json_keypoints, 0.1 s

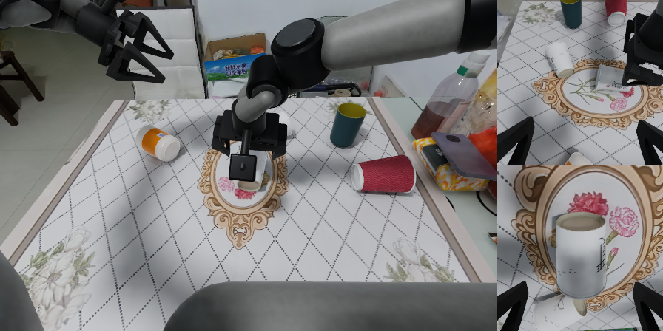R 436 60 103, 24 -2 -97, 12 99 0, 89. L 521 226 253, 7 -79 -61, -100 -4 -6, 89. Base. Camera 62 61 452, 70 1 -72, 1 -100 0
{"right": {"points": [407.3, 62.7, 219.4, 429.8, 5.5, 102.7, 442.5, 114.1, 103.1]}, "left": {"points": [512.9, 321.3, 325.3, 466.4, 224.0, 249.4, 575.4, 228.3, 255.8]}, "base": [0.0, 0.0, 0.000]}

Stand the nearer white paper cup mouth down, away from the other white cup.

{"right": {"points": [407.9, 62.5, 215.8, 432.0, 7.2, 99.5, 443.6, 111.6, 99.7]}, "left": {"points": [513.0, 321.3, 325.4, 466.5, 224.1, 249.4, 575.4, 228.4, 255.7]}}
